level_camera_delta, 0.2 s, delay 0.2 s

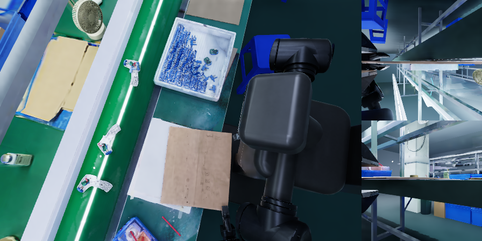R 277 1002 146, -95 1 -33, 1 100 0, 34. L 202 1001 -186, -11 0 99, 0 -100 0, 25. Camera 1005, 0 97 22, 100 0 0

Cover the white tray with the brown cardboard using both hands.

R466498496500500501466 L501500501500500500475
